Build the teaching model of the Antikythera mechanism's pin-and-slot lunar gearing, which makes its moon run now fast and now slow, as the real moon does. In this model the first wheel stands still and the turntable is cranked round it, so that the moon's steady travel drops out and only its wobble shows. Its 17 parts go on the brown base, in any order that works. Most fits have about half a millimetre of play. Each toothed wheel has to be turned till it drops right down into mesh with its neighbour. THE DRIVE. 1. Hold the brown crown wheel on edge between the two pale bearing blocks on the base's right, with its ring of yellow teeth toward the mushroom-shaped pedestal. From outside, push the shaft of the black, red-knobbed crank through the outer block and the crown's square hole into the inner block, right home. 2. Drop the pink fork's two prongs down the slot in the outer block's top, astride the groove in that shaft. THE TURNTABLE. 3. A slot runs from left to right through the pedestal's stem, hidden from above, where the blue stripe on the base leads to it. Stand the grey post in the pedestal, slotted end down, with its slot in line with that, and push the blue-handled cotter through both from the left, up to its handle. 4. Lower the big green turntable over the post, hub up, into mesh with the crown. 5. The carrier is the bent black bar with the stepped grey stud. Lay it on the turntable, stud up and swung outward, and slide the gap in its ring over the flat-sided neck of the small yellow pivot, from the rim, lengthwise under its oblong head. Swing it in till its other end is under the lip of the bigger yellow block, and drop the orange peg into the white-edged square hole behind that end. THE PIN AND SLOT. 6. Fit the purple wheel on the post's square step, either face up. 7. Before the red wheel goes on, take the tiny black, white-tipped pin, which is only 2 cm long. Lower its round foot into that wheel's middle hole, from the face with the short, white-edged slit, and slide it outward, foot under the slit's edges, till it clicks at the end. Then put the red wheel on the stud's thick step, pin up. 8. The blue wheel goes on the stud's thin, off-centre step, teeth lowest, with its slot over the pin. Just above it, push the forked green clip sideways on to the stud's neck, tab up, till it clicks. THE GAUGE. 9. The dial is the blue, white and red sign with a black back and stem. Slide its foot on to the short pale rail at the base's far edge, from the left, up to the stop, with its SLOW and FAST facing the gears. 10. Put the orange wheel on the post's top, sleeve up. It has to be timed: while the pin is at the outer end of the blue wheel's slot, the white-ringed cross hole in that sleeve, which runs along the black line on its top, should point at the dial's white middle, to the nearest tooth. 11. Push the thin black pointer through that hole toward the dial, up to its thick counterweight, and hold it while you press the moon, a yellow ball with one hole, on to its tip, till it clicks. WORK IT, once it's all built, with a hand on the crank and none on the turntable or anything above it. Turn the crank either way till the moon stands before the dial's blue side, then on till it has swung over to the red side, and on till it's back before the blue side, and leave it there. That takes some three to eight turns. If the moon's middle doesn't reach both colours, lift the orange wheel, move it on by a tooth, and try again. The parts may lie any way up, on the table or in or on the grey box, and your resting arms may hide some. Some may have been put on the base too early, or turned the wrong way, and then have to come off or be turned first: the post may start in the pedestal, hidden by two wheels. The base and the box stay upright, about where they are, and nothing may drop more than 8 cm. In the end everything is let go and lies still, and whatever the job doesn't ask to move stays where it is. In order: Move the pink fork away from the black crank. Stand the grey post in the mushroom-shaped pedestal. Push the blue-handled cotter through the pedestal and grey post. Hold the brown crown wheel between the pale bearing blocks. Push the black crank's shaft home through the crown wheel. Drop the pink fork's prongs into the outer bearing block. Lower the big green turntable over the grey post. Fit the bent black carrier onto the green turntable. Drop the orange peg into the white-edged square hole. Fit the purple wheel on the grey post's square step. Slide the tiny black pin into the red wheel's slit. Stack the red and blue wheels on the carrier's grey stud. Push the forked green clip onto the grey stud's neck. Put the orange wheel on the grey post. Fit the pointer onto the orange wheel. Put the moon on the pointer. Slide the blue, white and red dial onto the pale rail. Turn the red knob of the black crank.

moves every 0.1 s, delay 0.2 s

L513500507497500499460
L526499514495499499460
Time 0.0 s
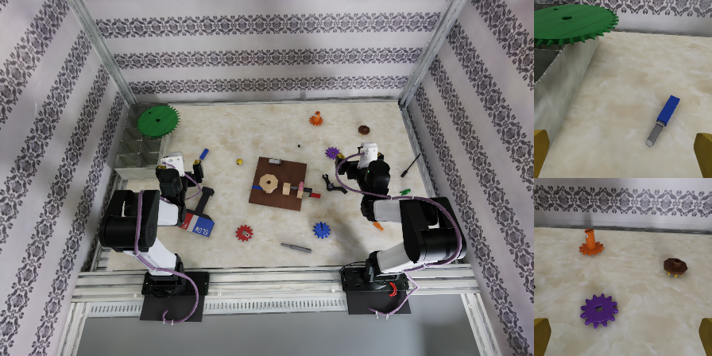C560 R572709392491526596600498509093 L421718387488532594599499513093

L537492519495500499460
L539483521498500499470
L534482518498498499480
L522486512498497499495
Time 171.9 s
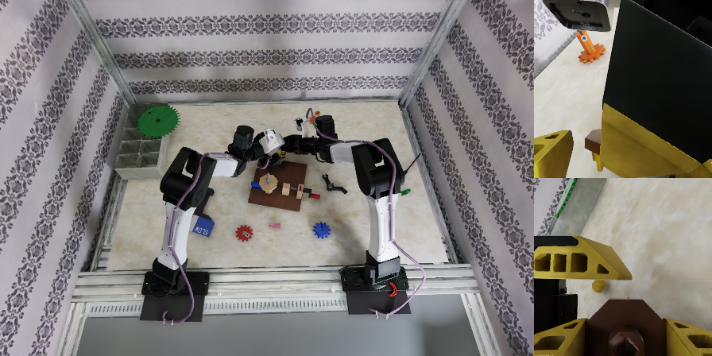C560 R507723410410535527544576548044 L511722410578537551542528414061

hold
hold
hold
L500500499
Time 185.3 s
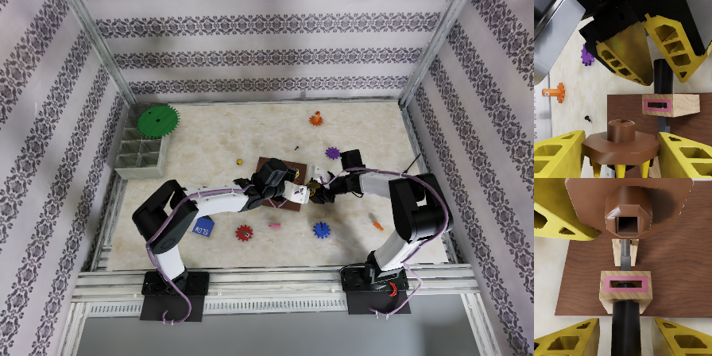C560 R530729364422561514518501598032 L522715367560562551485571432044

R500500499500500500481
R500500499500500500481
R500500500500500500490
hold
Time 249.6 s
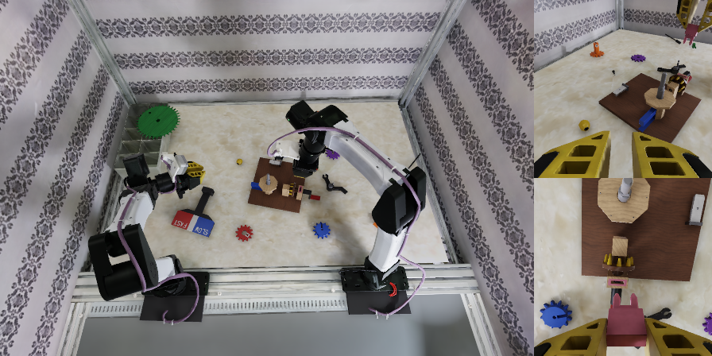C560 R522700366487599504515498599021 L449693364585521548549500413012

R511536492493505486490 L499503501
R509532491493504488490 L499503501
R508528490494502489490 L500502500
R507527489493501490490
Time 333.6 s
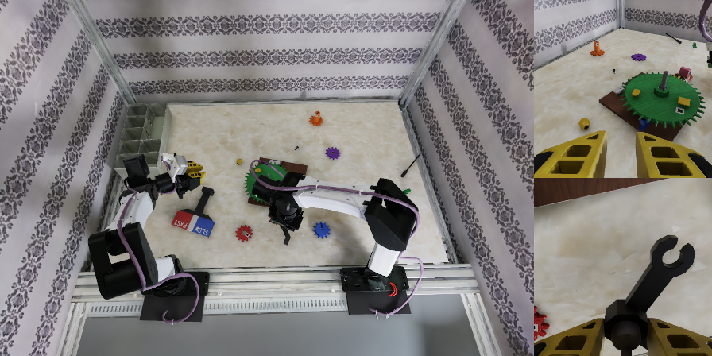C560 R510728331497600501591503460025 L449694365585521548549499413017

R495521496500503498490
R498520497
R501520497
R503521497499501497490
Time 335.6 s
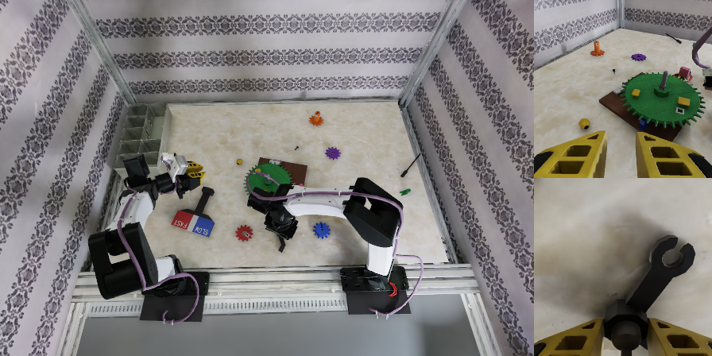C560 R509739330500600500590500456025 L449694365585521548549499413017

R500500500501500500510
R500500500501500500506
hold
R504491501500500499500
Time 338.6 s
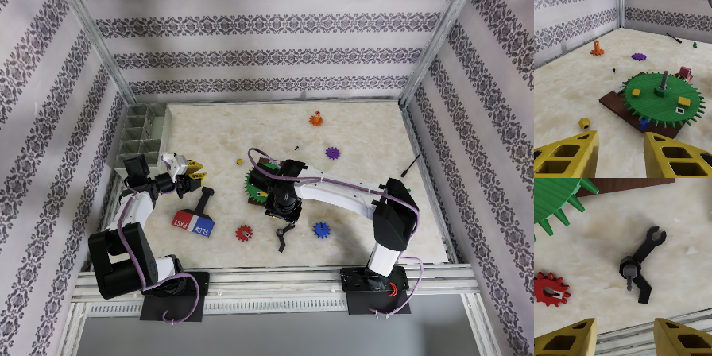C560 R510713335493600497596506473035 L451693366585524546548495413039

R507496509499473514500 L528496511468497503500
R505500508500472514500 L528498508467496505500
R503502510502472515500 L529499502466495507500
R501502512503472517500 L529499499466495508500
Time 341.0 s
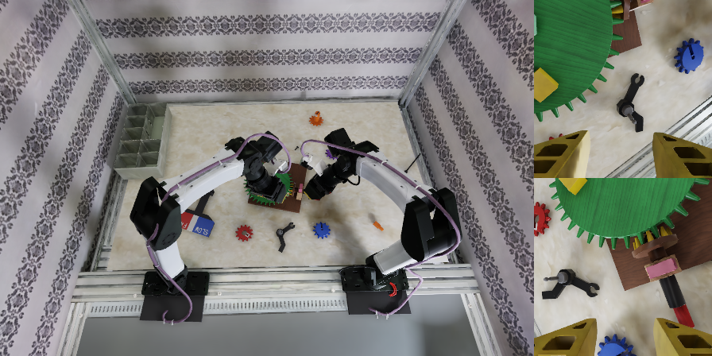C560 R531711356446584501547529583035 L505710344531595492584469455039

R499497511519485512500 L501535478504495521500
R500498512520484512500 L499535477505495521500
R499498510518486511500 L496529482505495518500
R500498511520485511500 L494526484505497516500
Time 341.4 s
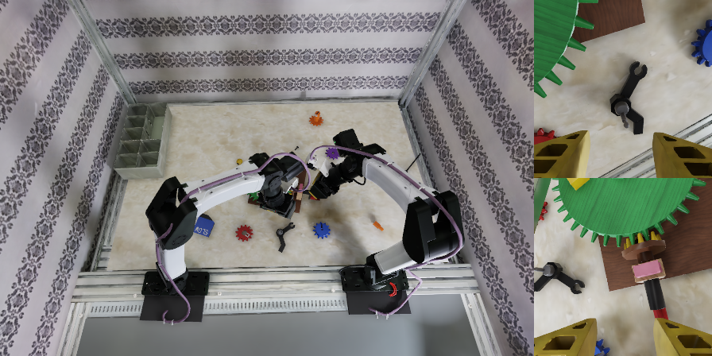C560 R534712358441580506536520591035 L509719335515599494588484455039

R501499512523484511500 L492524486505498515500
R501507511521487510500 L490519492504498512500
R499512511517490509500 L489515496503498510500
R496513509514492508500 L487511501503498508500
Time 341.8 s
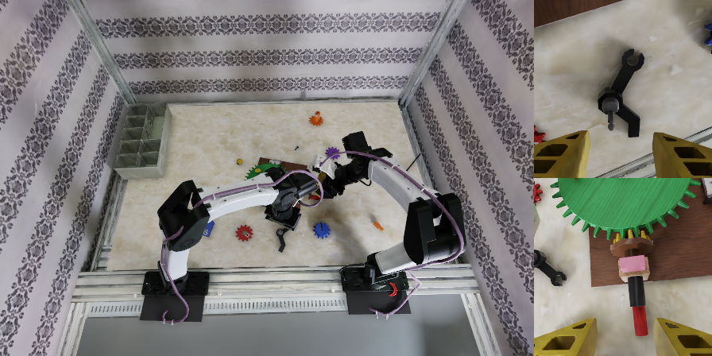C560 R537714360437577510526509596035 L511723330508600496588491454039

R494509510511494508500 L487510502503498508500
R493509507508496508500 L487510501502498507500
R493510505505497507500 L488510501502498507500
R493512502502497507500 L489508500501499506500
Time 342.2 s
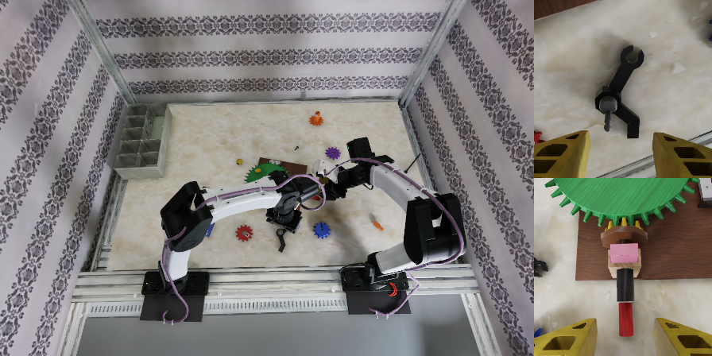C560 R538718362435575514521500598035 L510724330505600498589494455039

R493511501501497506500 L493505500501500505500
R493512500500498506500 L495503499500500503500
R493513499500498506500 L496501498
R494513499500498506500 L497500497
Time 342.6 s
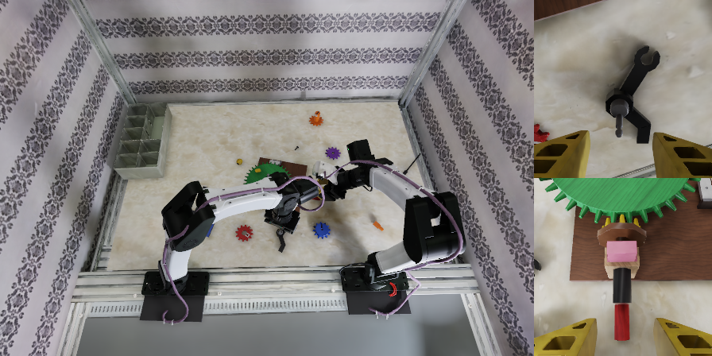C560 R538720362435574514521499598035 L509726331502600499590498456039

R493510500500498506500 L497500497
R493507501500498506500 L498500498
R493504501500498506500 L498500499
R493504500500498506500
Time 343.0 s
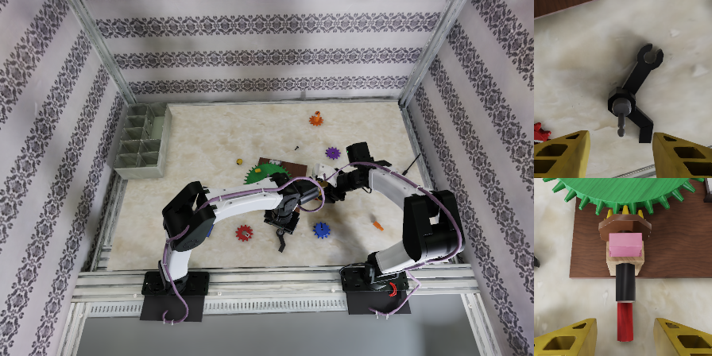C560 R538722361435574514520499598035 L508726330501600499590499456039

R493504500500498506500
R493504500500498506500
R494504500500499505500
R496502501501499504500
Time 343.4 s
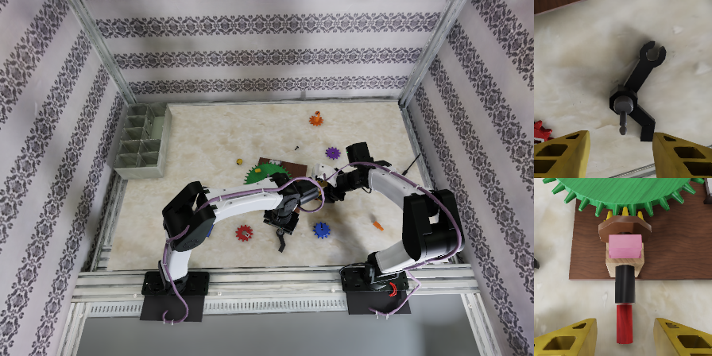C560 R537723361433573513520500598035 L508726330501600499590499456039

R498499502
R499499502
hold
hold
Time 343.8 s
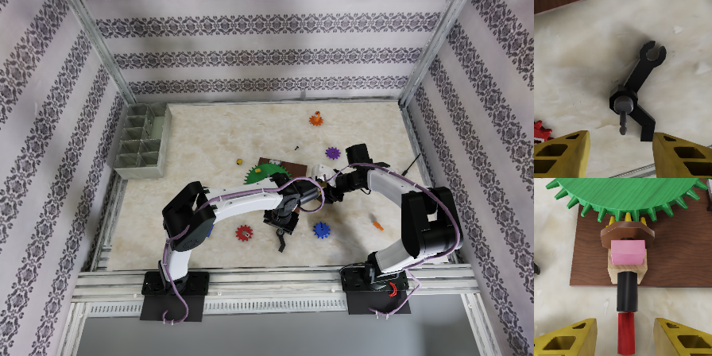C560 R536723362430570513519500598035 L508726330501600498590499456039

R501501499
R501501498
hold
R501501499
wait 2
R495505502499501499500 L502507500501501499500
R489510505 L504515501
R486513505 L505520502
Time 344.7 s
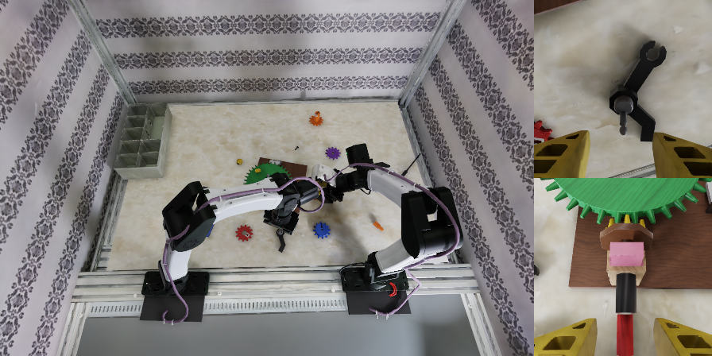C560 R536723362430570513519500598035 L507727330499600498590500456039

R486513504 L510520504503501497500
R489510504 L511519505503501496500
R493507506501502498500 L512515505503501496500
R494506506501502497500 L512512505503501496500
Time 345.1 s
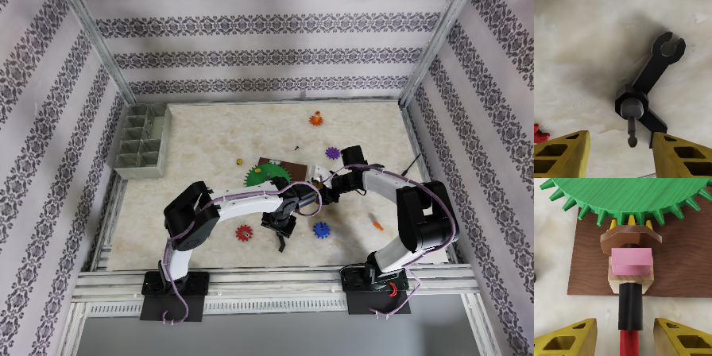C560 R533727361429570511518502598035 L506732329497600497590501456039

R495506505501502497500 L511511505503501496500
R494506504501502497500 L510512504502501497500
R496506504 L509510503502501497500
R497505503 L509511503502501497500
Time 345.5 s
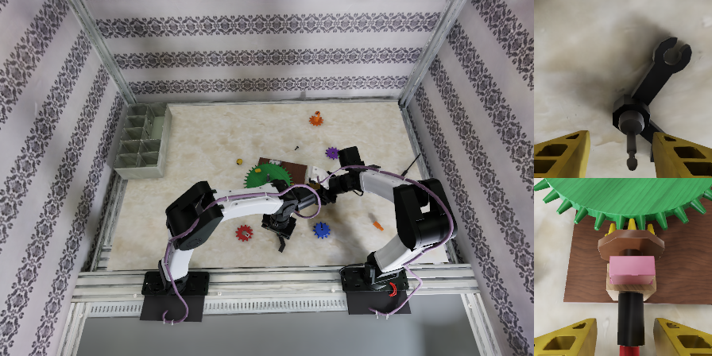C560 R531728362429570512518502598035 L506735329498600497590501456039

R498504503 L508511503502501497500
R498503503 L509509503502501497500
R499503502 L510507504502501497500
R499503502 L509506504502501497500
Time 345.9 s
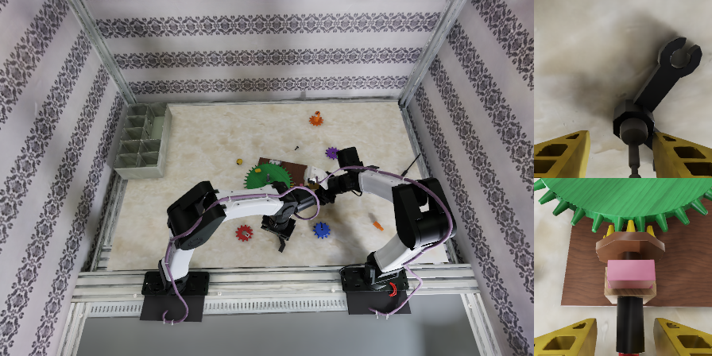C560 R531728362430570512519502598035 L505736329498600497590501456039

R499503502 L510506504502501497500
R500502502 L510506503502501497500
L509506504502501497500
L508505503
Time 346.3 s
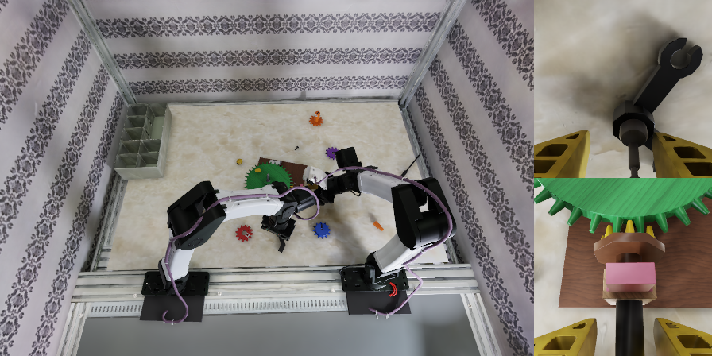C560 R531729363431571513520501598035 L506736329498600497590501456039

L507505503
L506505502
L504503501
L501497500
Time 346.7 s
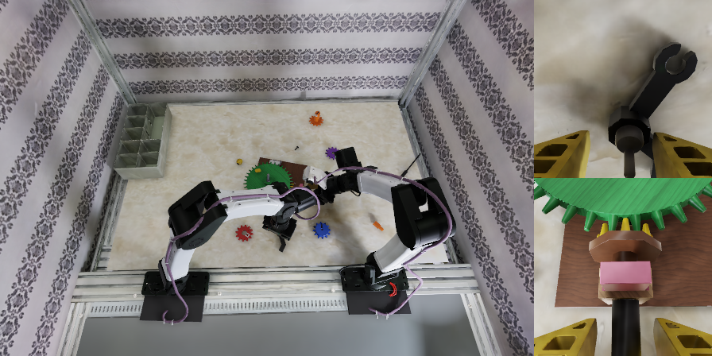C560 R531729363432572514520501598035 L508739330500600498590499456039

L500495500
L499495500
L499496500
L499496500
L499496500
L499496500
L499496500
L499496500
R500500500500499501478 L499496500500499500482
R501499501500499502478 L500495500500499500482
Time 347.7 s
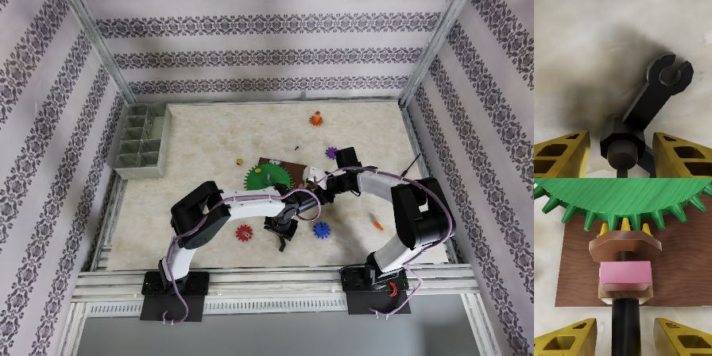C560 R531729363432572514520501598035 L508739330500600499589499455039

R501499501500499502488 L500495500500499500491
R500498501 L500496500
R499498500500499502492 L499496500500499500488
R499498500500499502492 L500496500500499500488
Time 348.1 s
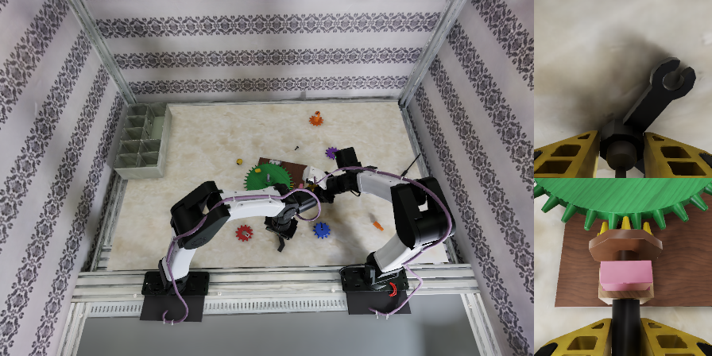C560 R531729363432572513520501598016 L508739330500600499589499455026

R499498500500499502493 L501497501500500500488
L502497501
L503498502
L502493501
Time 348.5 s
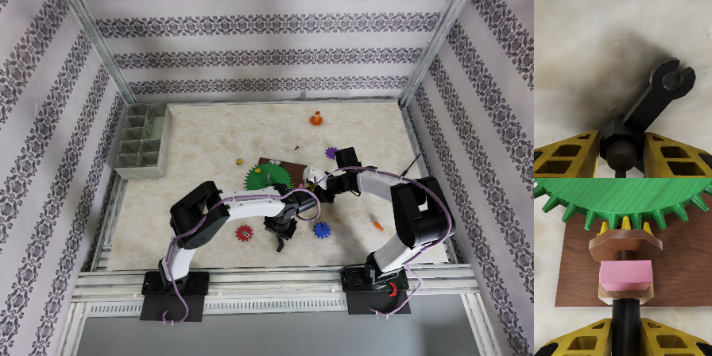C560 R531729363431571513520501598015 L507739329499600498589500455026

L501489501
L499484500
L499482500500500500490
L499483500
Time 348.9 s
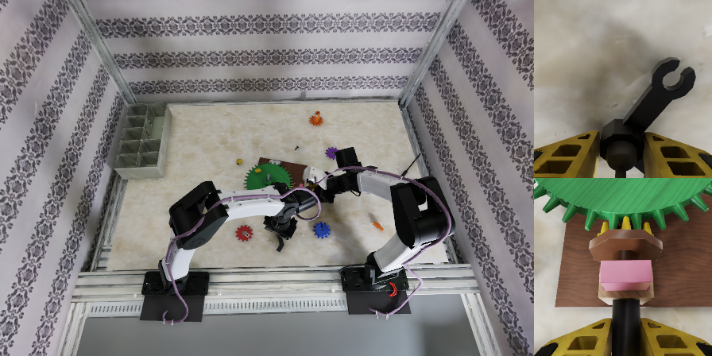C560 R531729363431571513520501598015 L507735330500600499589499455026

L498488500
L498491500
L499492500
L501491501
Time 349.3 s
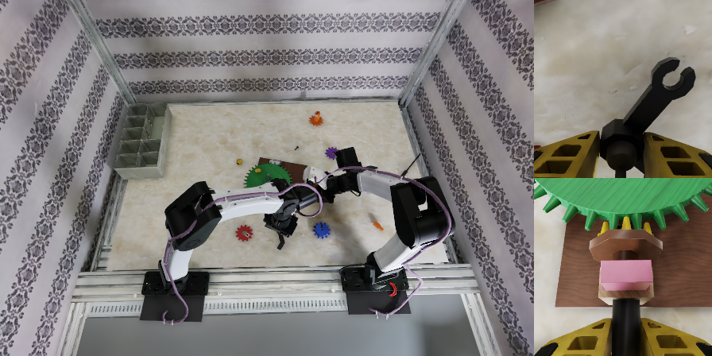C560 R531729363431571513520501598015 L507731330500600499589500455026

L502490502501500499490
L501492502
L501495501
L501497501
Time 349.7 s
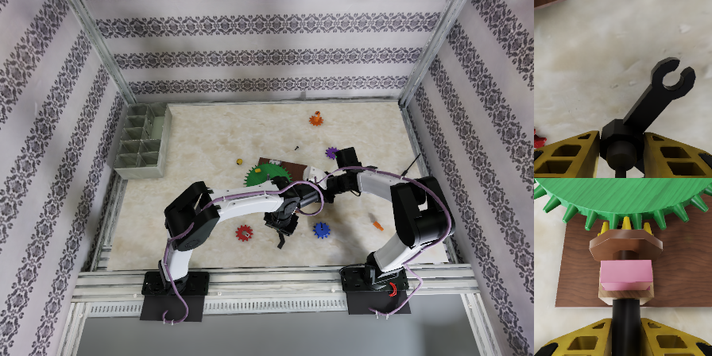C560 R531729363431571513519501598015 L508729330500600499589500455026

L501499501
hold
L501499501
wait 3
L490488508499504500490
L478477515499509501490
L465463522499512501490
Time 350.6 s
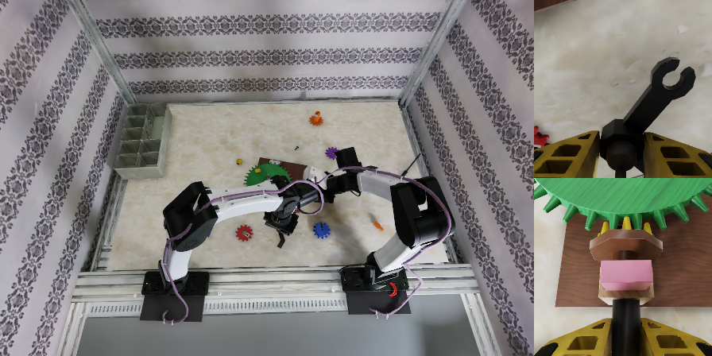C560 R531729363431571513519501598015 L508728330500600499589500454026

L455454527499512501490
L449454528499515501490
L446458525499518502490
L453472527499518503490
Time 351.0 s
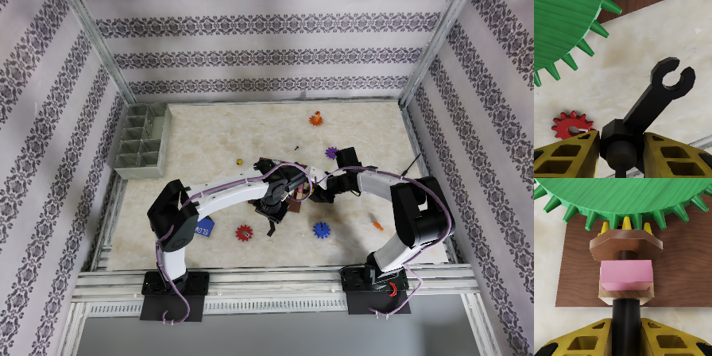C560 R531729363431571513519501598015 L497713339503600501585498447026

L461484529499517503490
L469493532499517503490
L479499522499513502490
L485507526499512502490
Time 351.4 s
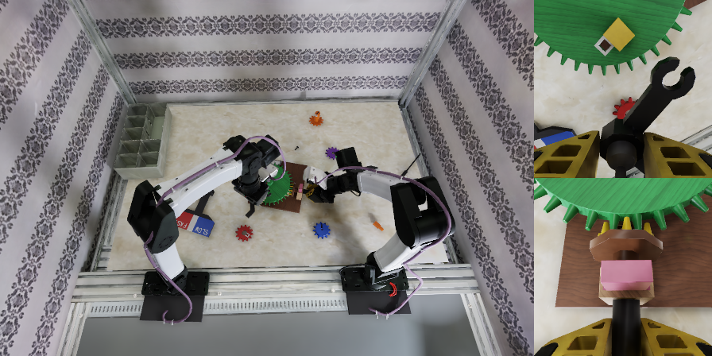C560 R531729363431571513519501598015 L484704348503600503577500437026

L488515531499511502490
L488519541499510502490
L491522536498508502490
L492526537498508502490
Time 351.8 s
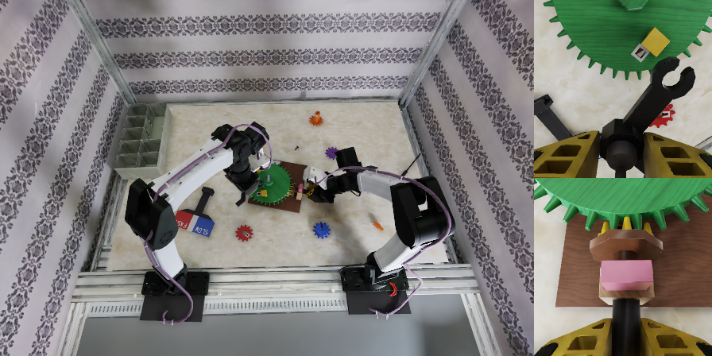C560 R531729363431571513519501598015 L479702357503600505572501430026

L492528539499508501490
L492529545500507500490
L494527537500506500490
L496526533501505499490
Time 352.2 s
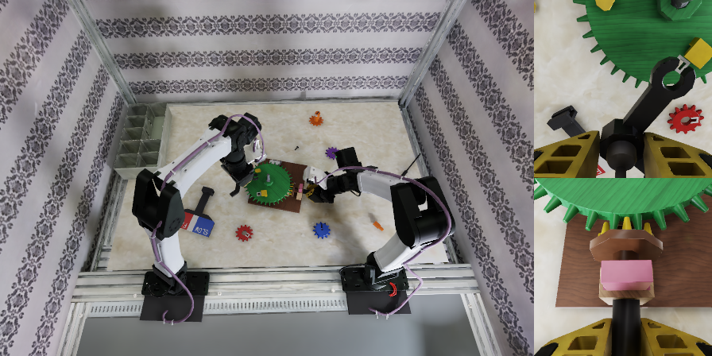C560 R531729363431571513519501598015 L474706366501600503568502426026

L497525530501504499490
L497525530501503498490
L497525529
L499523524
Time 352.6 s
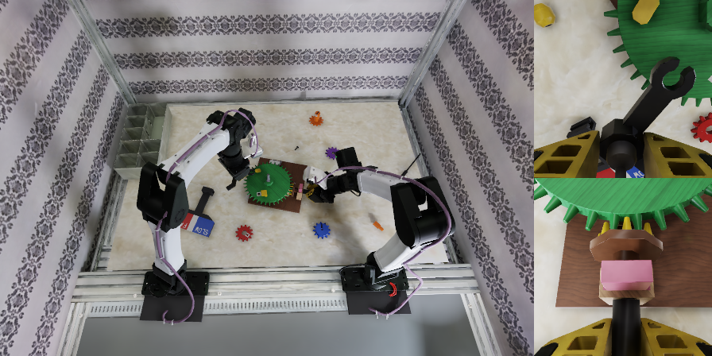C560 R531729363431571513519502598015 L471710373500600503565502424026

L501523518
L502524514
L501526511
L499529509498500500490
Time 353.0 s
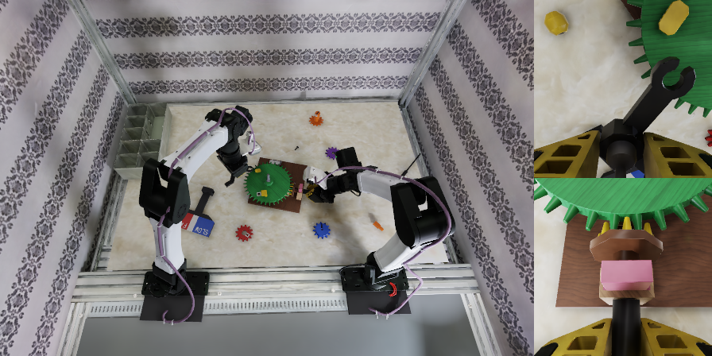C560 R531729363431571513519502598015 L471711376501600505564503423026

L498532507497500501490
L497533505496500501490
L497533504496500501490
L497531504496500501490
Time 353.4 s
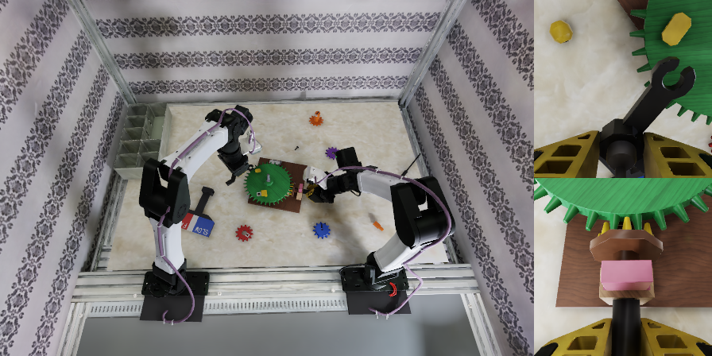C560 R531729363431571513519502598015 L471712376502600506564504423026

L497528505496500501490
L498527505496500501490
L498527505496499501490
L498526505496499500490
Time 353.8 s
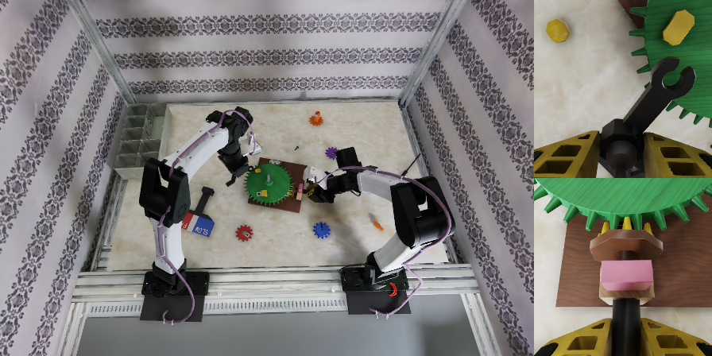C560 R531729363431571513519502598015 L471713376501600506564503423026

L498522504497499500490
L498513502
L501504501
L502500500
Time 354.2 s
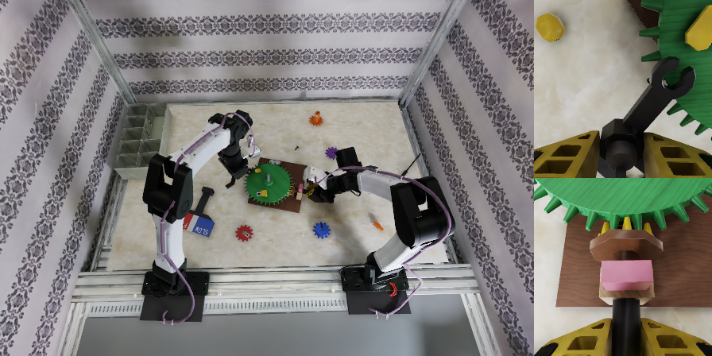C560 R531729363431571513519502598015 L470720377500600502565502424026

L502500499
L501500498
L501500498
L501500498
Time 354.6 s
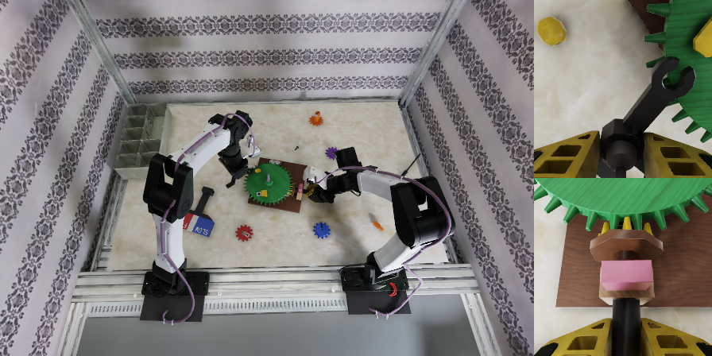C560 R531729363431571513519502598015 L470720378500600503564502424026

L501500498
L501500498
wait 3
L502501499500501500490
L504504499499501501490
L505504500
L504503500
L503502501
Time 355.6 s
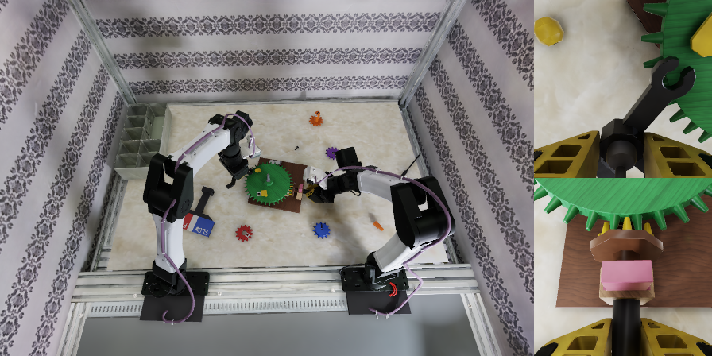C560 R531729363431571513519502598015 L470720378501600502564501424026

L504500501
L504499501
L505499501
L506499501
L507499502
L509499502
L508499502
L507499501
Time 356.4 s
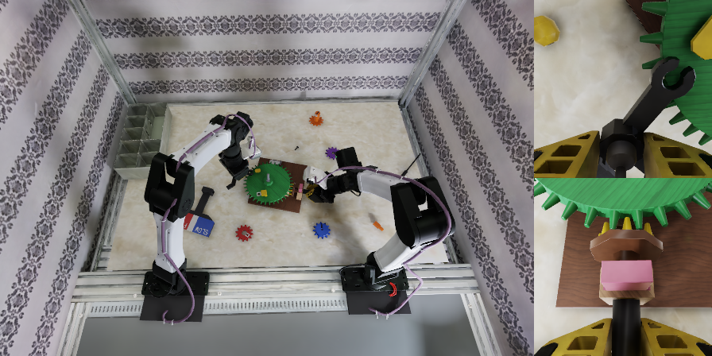C560 R531729363431571513519502598016 L471721378500600502564501423026

L505499501
L505499501
L505499501
L504499501
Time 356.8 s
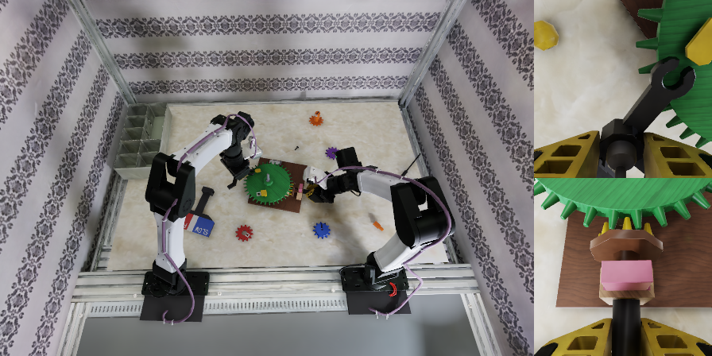C560 R531729363431571513519502598016 L472721378501600502564501423026

hold
hold
hold
L498499499
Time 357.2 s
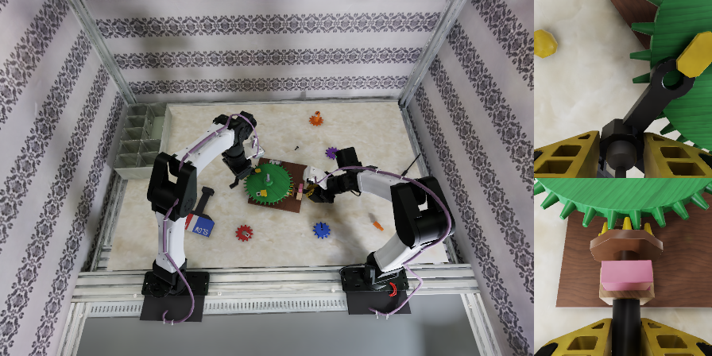C560 R531729363431571513519502598016 L473721378501600503564501423026

L498499499
L498499499
L498499499
L498499499
L498499499
hold
L500499500500501501490
L502499500500502501490
L502499500
L503499501
L503499501
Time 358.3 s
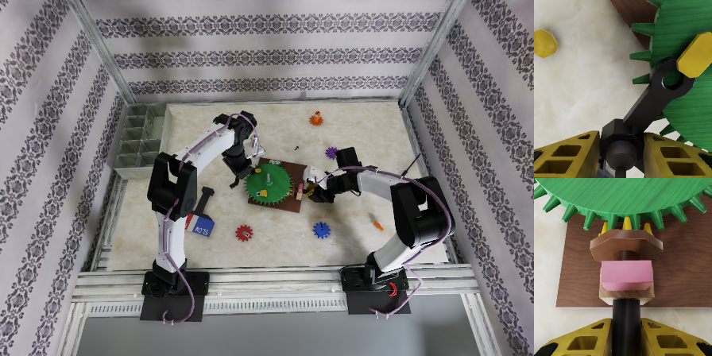C560 R531729363431571513519502598016 L473721378500600502564501423026

L503500501
L503500501
L503500500
L503500501
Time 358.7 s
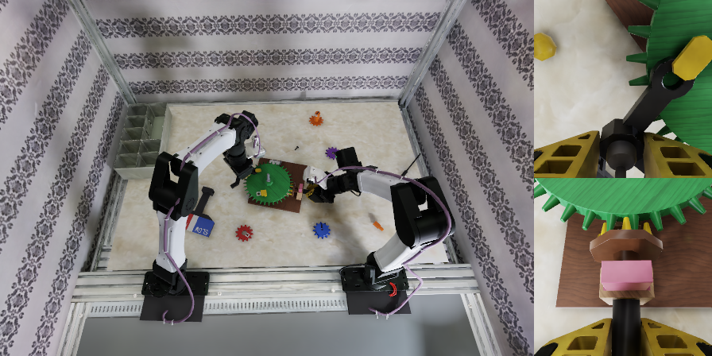C560 R531729363431571513519502598016 L474721378500600502563501423026

L503500501
L505500501
L507500501
L508500501
